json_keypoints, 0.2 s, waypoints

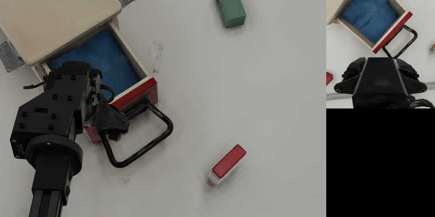R 241 21 141, 6 3 -100, -12 -99 -3, 56. Camera 84 -86 766, 29 3 -96, 11 -99 0
{"arm": {"points": [234.0, 18.2, 260.8, 245.9, 59.2, 142.4, 237.0, -16.3, 139.8]}}

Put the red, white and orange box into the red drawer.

{"arm": {"points": [233.0, 7.8, 260.7, 246.0, 48.0, 142.1, 233.7, -27.0, 139.7]}}
